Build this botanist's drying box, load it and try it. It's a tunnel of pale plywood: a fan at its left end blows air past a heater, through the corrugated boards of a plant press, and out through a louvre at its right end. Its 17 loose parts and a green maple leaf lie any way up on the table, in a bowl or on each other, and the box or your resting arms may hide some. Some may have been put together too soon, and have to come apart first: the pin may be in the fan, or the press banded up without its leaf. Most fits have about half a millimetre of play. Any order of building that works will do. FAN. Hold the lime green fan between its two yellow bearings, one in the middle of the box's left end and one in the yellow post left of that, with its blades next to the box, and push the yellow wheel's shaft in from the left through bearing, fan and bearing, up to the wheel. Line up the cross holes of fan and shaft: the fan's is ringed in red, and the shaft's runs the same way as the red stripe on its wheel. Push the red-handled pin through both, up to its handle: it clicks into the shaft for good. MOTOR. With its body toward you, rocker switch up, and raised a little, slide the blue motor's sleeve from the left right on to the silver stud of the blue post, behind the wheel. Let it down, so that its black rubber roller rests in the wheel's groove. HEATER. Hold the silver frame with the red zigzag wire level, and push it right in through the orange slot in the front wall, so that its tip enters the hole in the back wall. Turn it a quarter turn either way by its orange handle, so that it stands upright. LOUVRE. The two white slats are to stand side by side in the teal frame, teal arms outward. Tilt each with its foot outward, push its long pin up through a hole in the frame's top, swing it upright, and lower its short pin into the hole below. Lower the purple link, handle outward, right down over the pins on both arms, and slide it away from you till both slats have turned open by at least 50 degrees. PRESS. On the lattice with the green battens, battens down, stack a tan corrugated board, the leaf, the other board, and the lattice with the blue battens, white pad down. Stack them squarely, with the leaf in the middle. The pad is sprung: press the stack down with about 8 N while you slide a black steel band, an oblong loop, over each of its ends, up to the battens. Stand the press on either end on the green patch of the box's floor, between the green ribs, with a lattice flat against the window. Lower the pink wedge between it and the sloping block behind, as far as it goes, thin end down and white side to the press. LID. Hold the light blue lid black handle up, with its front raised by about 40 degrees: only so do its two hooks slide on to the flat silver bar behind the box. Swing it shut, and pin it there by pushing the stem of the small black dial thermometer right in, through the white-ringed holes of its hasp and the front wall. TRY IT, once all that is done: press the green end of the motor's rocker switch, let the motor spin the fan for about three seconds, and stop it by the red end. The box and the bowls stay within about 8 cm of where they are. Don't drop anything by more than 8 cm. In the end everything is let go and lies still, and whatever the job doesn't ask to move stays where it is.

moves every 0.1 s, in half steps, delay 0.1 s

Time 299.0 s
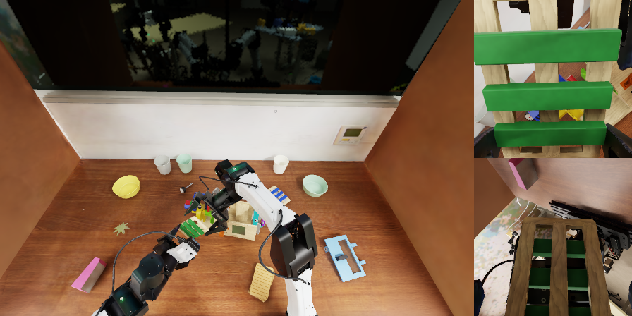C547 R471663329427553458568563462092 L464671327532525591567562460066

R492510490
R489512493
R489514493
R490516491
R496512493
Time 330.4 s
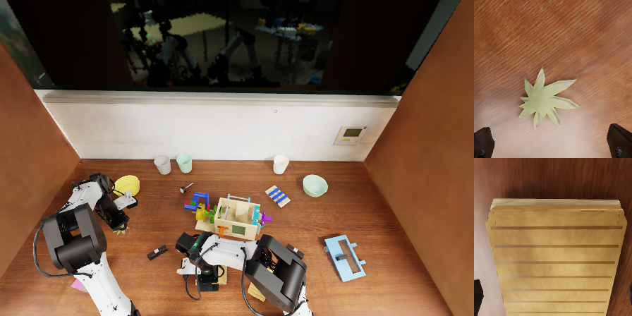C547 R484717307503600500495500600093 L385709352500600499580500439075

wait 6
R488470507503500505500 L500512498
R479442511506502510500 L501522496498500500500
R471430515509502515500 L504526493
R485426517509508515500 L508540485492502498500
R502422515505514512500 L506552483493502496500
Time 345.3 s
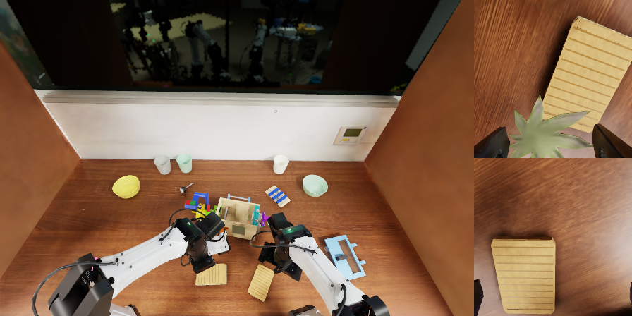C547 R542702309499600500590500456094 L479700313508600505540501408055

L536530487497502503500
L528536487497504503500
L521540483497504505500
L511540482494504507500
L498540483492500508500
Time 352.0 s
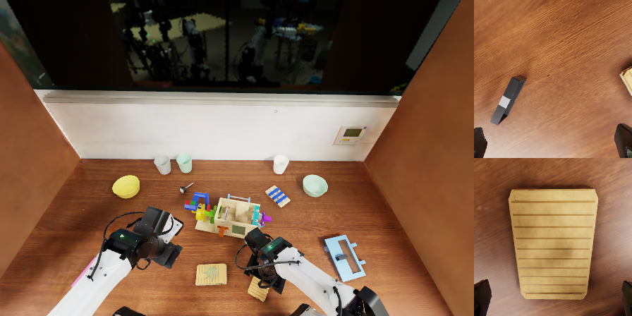C547 R530708301499600500589501455083 L445684319506594533590509458084

L450446524518468486500
L459446523518474486500
L455450523518474488500
L453458521516472487500
L458462518515476489500
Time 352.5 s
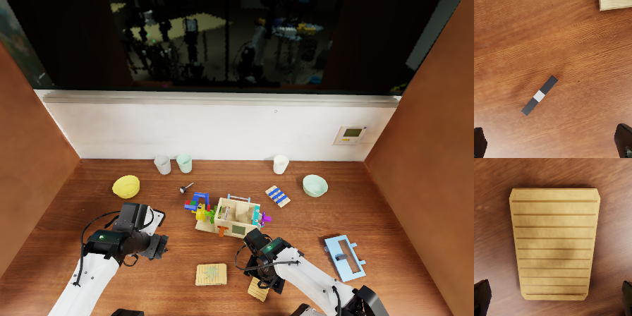C547 R529709301499600500590501455083 L434678323503591541598506479084

L465464516515478489500
L467466514515482489500
L469466515517482490500
L478466515517486492500
L484468514514490493500
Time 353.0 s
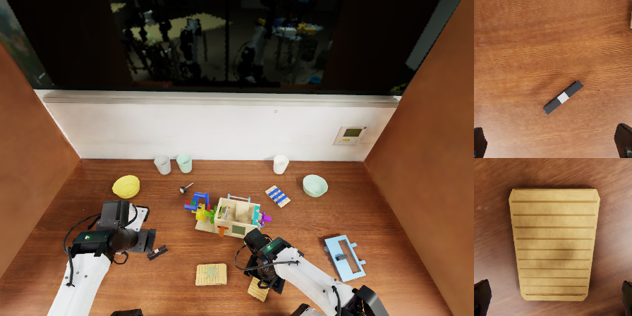C547 R530709301499600500590501456083 L426677324500590544600503493084

L491470512514494495500
L489474512512494495500
L487478509510492494500
L485480511509490496500
L485480511509490496500
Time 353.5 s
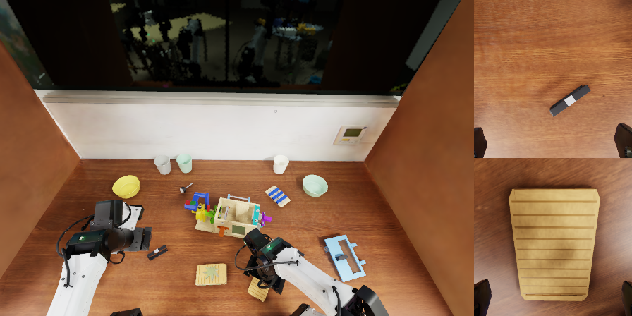C547 R530709301499600500590501456083 L423675324499589545600502499084

L487482511509492496500
L491482510509496496500
L498482510509498498500
L499482510509500498500
L499482510509500498500
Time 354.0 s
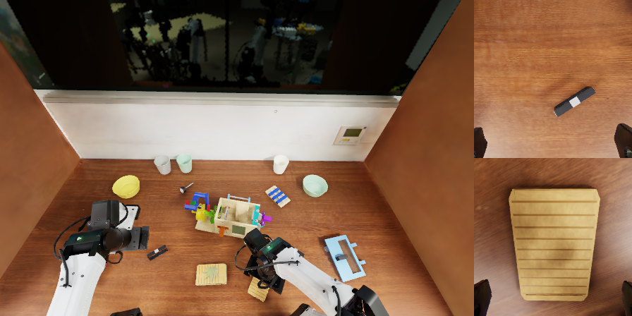C547 R530709301499600500590501456083 L422675324498589545600501503084

L499482510509500498500
L500484508507500498500
L501488504
L501492502
L500496500
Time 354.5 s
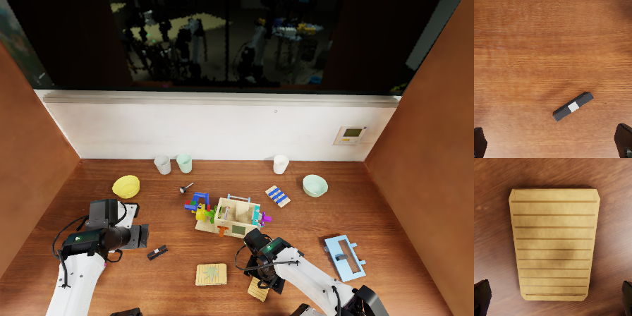C547 R530709301499600500590501456083 L422674326499588548600500503084

hold
hold
R500512498499500498500
R501524496
R503520495
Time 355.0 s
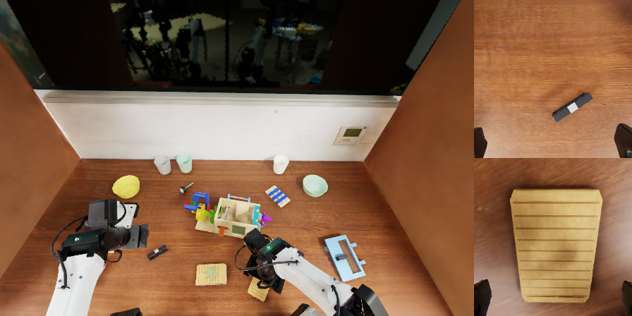C547 R529710301499600500590501456083 L422673326499587548600500503084

R503518497
R501518502
R502520500
R502518499
R502512499
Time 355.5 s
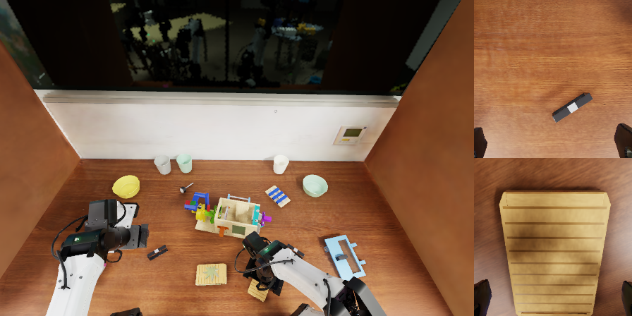C547 R529715301500600499590500456083 L422673326499587549600500503084

R502512500
R499512504502500500500
R499512504
R501506502
R502502500
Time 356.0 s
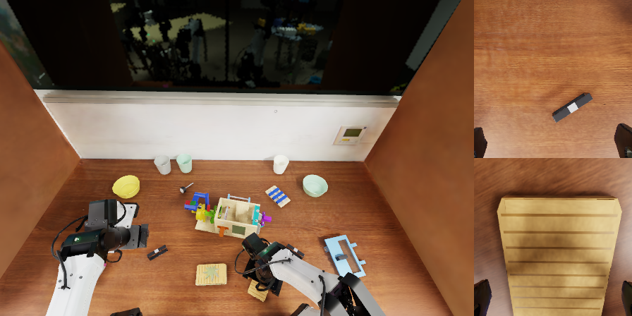C547 R529717301499600500590501456083 L422673326499587549600500503084

hold
hold
R502506499
R504512499498500500500
R505516495
R502514499
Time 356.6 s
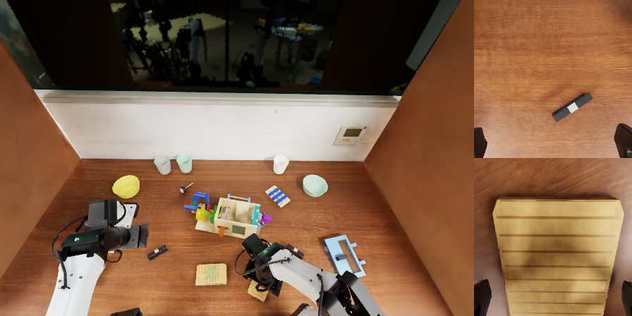C547 R529719301500600500590500456083 L422673326499587549600500503084

R499510504
R499506504
hold
hold
hold
R501500502500500502478
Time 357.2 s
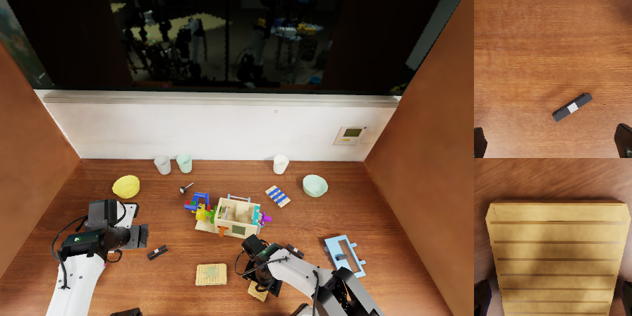C547 R529720301500600499590500456083 L422673326499587549600500503084

R500500502500500500478
R500500500500498500489
R500500500500500500495
hold
hold
R500500500500500500506
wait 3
R491472512505498505500
R481444524512498509500
R473430526514490510500
